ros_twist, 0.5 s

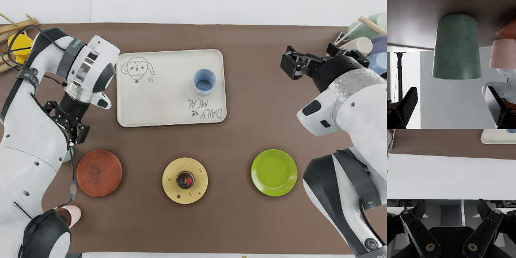R 682 -252 350, 74 6 -67, -7 100 1, 87. L 498 418 102, -78 55 -31, -58 -82 0, 88. Camera 443 -1 862, 12 -1 -99, 0 -100 1

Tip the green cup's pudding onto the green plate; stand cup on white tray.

right_twist: {linear: {x: -0.001, y: -0.001, z: 0.001}, angular: {x: 0.00, y: 0.00, z: 0.00}}
right_gripper: {position: 0.087}
left_twist: {linear: {x: 0.000, y: 0.000, z: 0.000}, angular: {x: 0.00, y: 0.00, z: 0.00}}
left_gripper: {position: 0.088}
